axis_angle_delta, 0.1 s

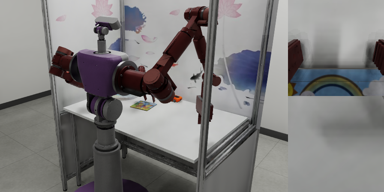R 386 -395 91, 1 2 -100, -67 -74 -2, 92. L 663 221 22, 41 7 -91, 15 -99 -1, 66. Camera -1027 -1152 845, 72 61 -34, 65 -76 0

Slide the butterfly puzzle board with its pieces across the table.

right position: 0.0 0.0 0.0
left position: 0.1 0.1 -0.4; rotation: -0.15 -0.10 0.98 0.4; gripper: 7.6
